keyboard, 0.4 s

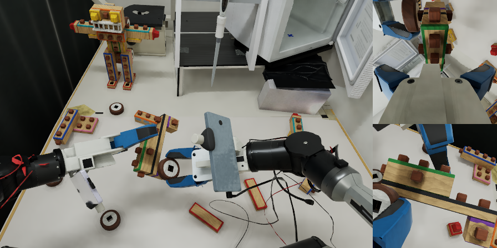R -12 520 318, -87 48 15, -6 -39 92, 48. L -80 503 389, 81 33 49, -52 80 32, 29. Camera 705, 4 75 66, 100 -5 0

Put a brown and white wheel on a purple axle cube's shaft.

R> f2 w1 x43 L> x29
